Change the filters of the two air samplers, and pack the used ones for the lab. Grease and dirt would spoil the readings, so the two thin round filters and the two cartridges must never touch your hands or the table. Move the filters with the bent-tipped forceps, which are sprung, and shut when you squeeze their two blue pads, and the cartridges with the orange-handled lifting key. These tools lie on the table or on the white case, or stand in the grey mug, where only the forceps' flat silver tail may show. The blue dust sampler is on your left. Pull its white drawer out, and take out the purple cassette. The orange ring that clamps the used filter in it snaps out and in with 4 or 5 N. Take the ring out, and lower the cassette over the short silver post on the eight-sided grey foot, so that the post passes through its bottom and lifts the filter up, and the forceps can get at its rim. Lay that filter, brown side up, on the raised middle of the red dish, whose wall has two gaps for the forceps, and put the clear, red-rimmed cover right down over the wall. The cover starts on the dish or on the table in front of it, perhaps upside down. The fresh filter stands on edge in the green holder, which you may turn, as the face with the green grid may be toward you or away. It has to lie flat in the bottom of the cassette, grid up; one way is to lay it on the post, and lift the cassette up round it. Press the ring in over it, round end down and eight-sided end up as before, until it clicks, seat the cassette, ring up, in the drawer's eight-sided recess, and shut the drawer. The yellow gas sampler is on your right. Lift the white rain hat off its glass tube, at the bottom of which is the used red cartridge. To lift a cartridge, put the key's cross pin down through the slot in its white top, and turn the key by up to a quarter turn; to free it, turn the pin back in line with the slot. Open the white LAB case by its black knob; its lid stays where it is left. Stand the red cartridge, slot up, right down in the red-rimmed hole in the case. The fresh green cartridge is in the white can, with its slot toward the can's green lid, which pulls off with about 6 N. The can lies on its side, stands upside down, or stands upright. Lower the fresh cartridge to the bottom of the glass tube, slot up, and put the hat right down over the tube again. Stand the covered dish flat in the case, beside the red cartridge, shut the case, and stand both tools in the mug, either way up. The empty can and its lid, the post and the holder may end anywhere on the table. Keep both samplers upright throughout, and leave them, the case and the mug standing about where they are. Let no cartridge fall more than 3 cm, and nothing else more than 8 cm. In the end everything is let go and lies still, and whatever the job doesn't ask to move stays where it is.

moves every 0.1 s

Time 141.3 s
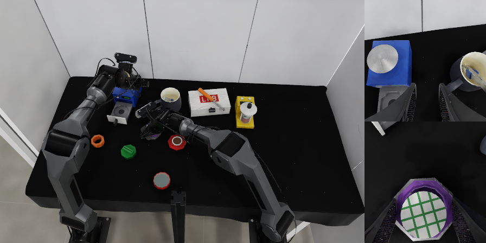C555 R466738407465583543578500563060 L457696435517577561597498475026

R500492497
R500490496
R500487497
R499485497
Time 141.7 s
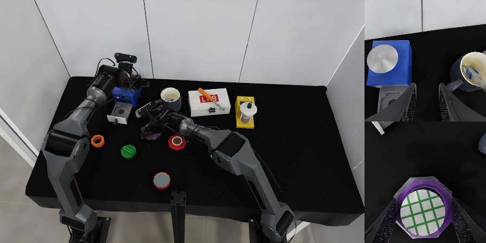C555 R467737407466584542578500563060 L457696435517577561597498475026

R499484497
R499484497
R499484497
R499484497
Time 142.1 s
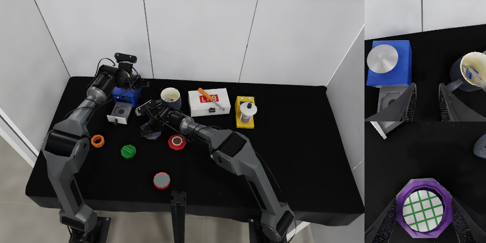C555 R467734407466584542578500562060 L457696435517577561597498475026

R499483498
R499482498
R499482497
R500481497
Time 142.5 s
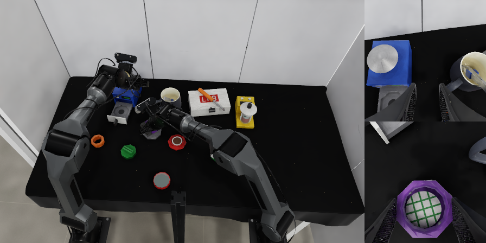C555 R467731408466584542578500563060 L457696435517577561597498475026

R500477498
R499473499
R499478499
R500485498
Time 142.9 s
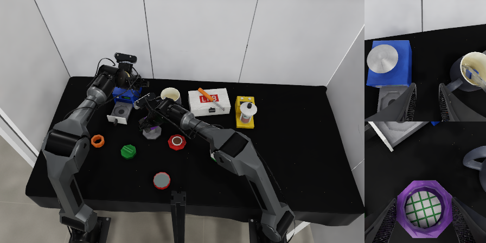C555 R466725408466584543578500563060 L457696435517577561597498475026

R500492497
R500494496
R499494497
R500494497
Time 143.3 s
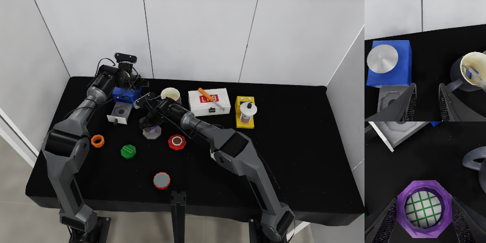C555 R467725408466584543578500563060 L457696435517577561597498475026

R500495497
R500497498
hold
R500502499
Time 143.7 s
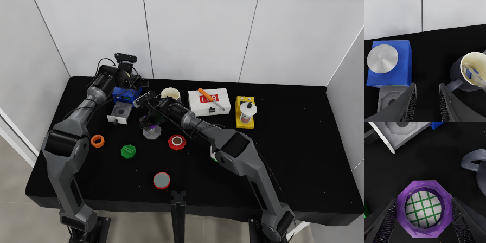C555 R467723408465583543578500563060 L457696435517577561597498475026

R500502499
R500502499
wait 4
R501500485
R502499470
R501497465
R498501465503500503490
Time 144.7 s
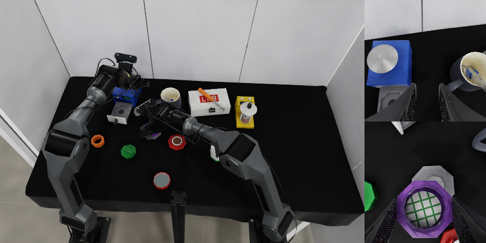C555 R468725398467585541577500564060 L457696435517577561597498475026

R499508467503500503490
R499512470503500503490
R499516474502500503490
R498516479502500503490
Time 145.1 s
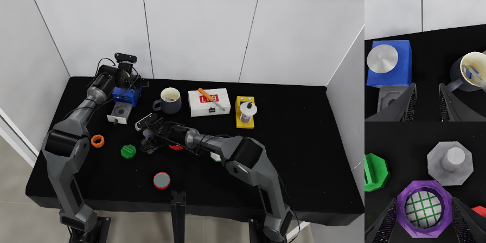C555 R469730387466585541577499564060 L457696435517577561597498475026

R498514483502500503490
R498512486502500503490
R497507490502500503490
R496506496502500503490
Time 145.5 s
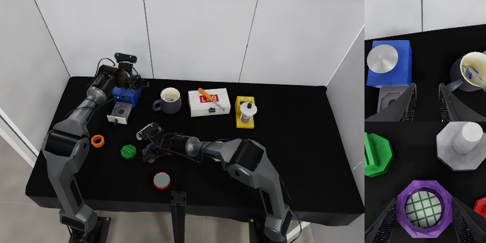C555 R470735382466584542577499564060 L457696435517577561597498475026

R496506500
R496504501
R497505501
R497508501
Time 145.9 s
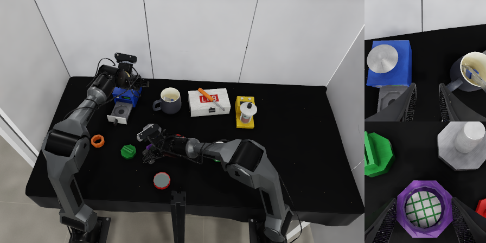C555 R470736382465583543577500564060 L457696435517577561597498475026

R497510501
R497509501
R498509501
R498509501
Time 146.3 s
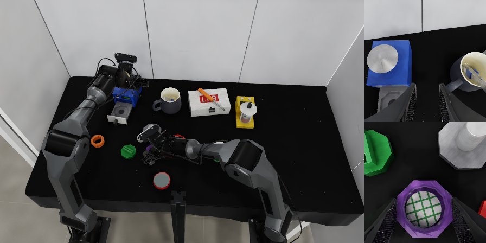C555 R470738382464583543577500564060 L457696435517577561597498475026

R498508501
R498506502
R498505502
R498504501
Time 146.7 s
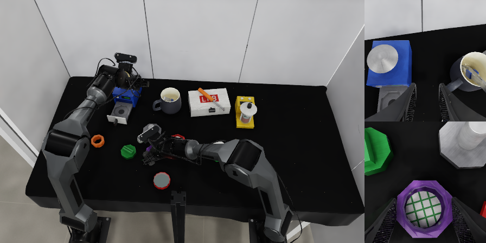C555 R470739381464583543577500564060 L457696435517577561597498475026

R498504501
R498503501
R498503501500500500514
R499502501500500500514
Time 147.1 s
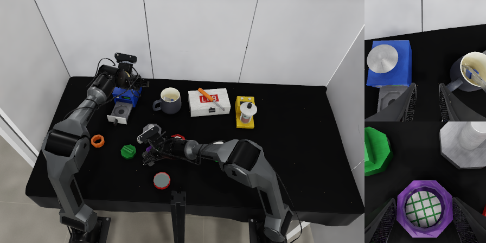C555 R469740382464583543577500564063 L457696435517577561597498475026

R499501501500500500510
hold
hold
hold
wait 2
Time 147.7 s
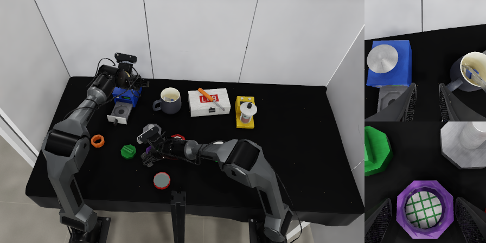C555 R469740382464583543577500564073 L457696435517577561597498475026

hold
hold
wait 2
R503493496 L490507490497497500515
R506487493 L481514481495493500515
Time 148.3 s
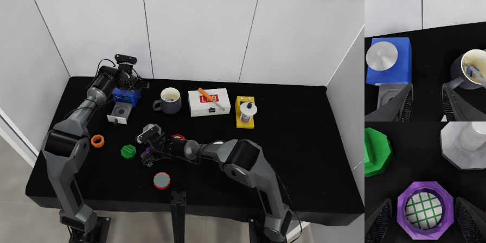C555 R469740382464582543577500564073 L456699433517579559597497476037

R509482491 L475516475494491500507
R511480487 L471513474496490500516
R511481485 L469511473496490500515
R511482485 L469511474496490500507
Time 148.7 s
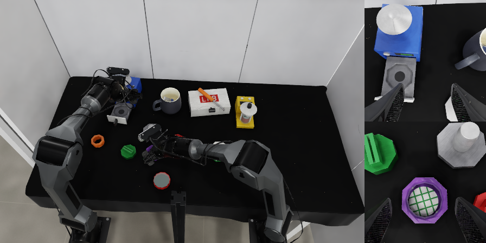C555 R471733380463582544577501563073 L448706424511584553599496486055

R508489489 L470512474496489501516
R506495492 L470513474496489501515
R505499494 L470513474496489501507
R504500494 L470513474496490500515
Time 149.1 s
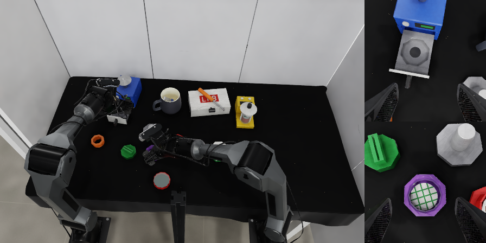C555 R472731378463582544577501563073 L438712415504588548600497497074

R504500494 L469513473496490500515
R504499495 L470513474496490501507
R503499496 L471514473496490501505
R502500498 L471514474496490501500
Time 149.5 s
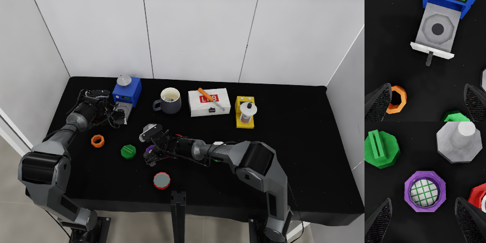C555 R473731377464583543577500564073 L429718405498591542600498508087

L472513475496490501500
L479507483498493501500
L483505486498494501500
L484504488499495500500
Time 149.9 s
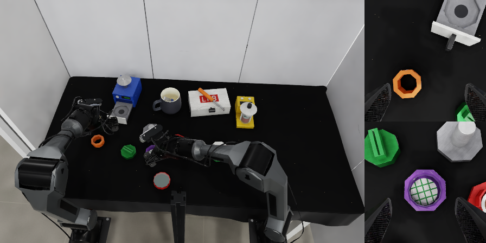C555 R473731377464583543577500564073 L422723399495593537599500515088

L485504488499495500500
L486504489499495500500
L489503491499496500500
L491501493500497500500
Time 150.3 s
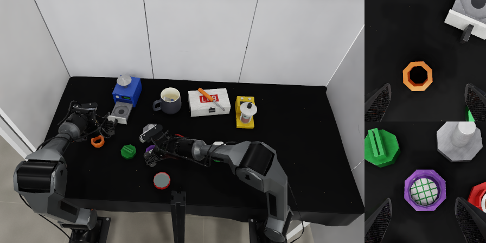C555 R473731377464583543577500564073 L419725396493593535598500519088

L492500494500497500500
L493500494
L493501494500497501500
L493500494
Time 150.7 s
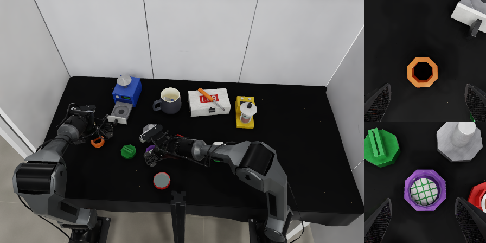C555 R473731377464583543577500564073 L417726393492594533598501521088

L494499496
L495497498
L496497499
L497496500
L497496500
L497496500
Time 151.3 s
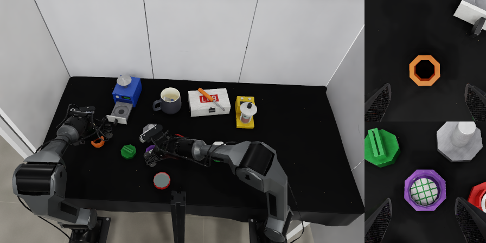C555 R473731377464583543577500564073 L416726393491594533597501522088

L497497499
L498498499
hold
hold
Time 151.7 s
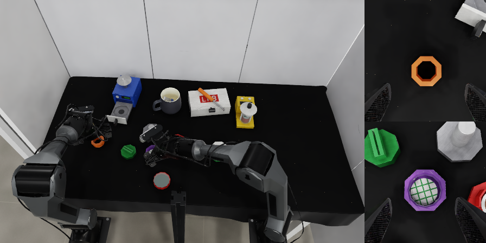C555 R473731377464583543577500564073 L416726393491593534597501523088

hold
hold
L498514505499500500474
L496528511499500500474
L496530513499500500487
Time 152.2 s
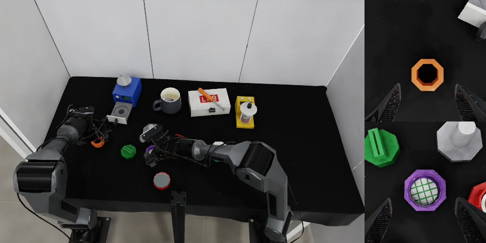C555 R473731377464583543577500564073 L415730394491594534597501523063

L498529511
L499525510
L499519508
L499515506
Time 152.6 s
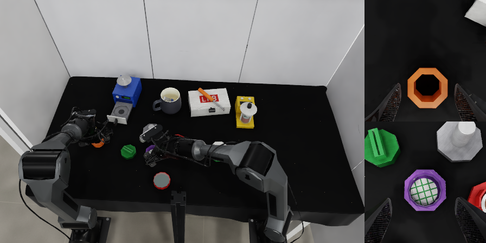C555 R473731377464583543577500564073 L414737397491594534597501523063

L499509503
L500507502
L500505501
L501505501
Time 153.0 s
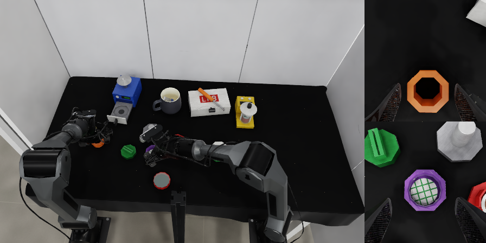C555 R473731377464583543577500564073 L414737398491594534597501523063

L501505500
L500505500
R510496510500503500500 L500503500499500500477
R521493520500507500500 L500502500500501500477
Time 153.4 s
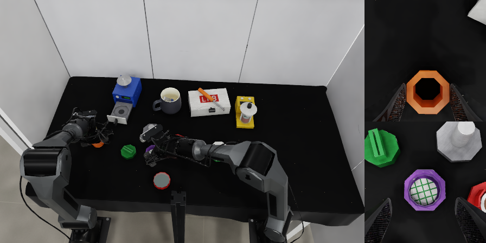C555 R473731377464583543577500564073 L414738398491594533597501523051

R528491525500509500500 L500501500500501500490
R533492529500511500500 L500501500500501500494
R534492530500511499500 L501501500500500500493
R532493528499510499500 L501501500500500500493
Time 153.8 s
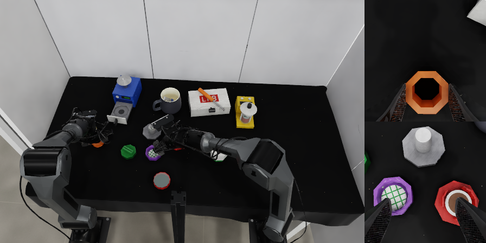C555 R483727387469582548584500554073 L414738398491594534597501523047

R533492528499510499500 L501496499500500499504
R533491529500510499500 L500491499
R531490529500510500500 L500488499499500500490
R531488530500510500500 L501479499
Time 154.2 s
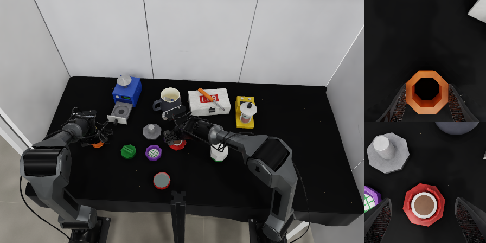C555 R494725395475583550590500545073 L414738397491594532597502523047

R532487531500511500500 L501469500501500500504
R530488529501510500500 L501465501
R531488530501510500500 L516471498502502499500
R531488530500510500500 L530477494501505499500
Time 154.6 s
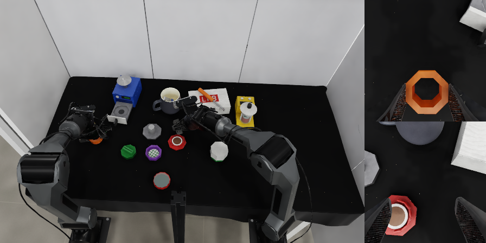C555 R504722405481583553594500534073 L416730397491594532598502521047

R531488529500510500500 L537482492501506499500
R520492519500507500500 L539482491502506499500
R510498510500504500500 L539482491502506499500
R504500505 L537483491502506499500
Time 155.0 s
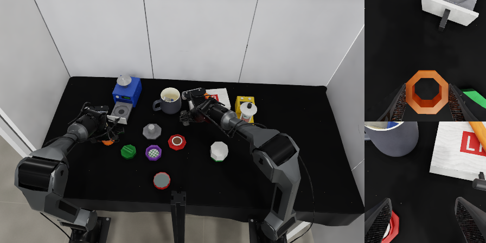C555 R510719410484582555596500527073 L428728394494594533599501513047

R502501503 L538483491502506499500
R501501503 L539482491502506500500
R501501503 L537481492502506500500
R501501503 L537481492502506500500
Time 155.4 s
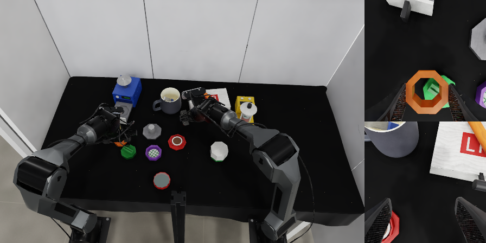C555 R510719410484582555596501527073 L442724390497594533600502504047

R501502502 L537482491502506499500
R501502501 L535483491502505499500
L524486494501503499500
L519488496501502500500
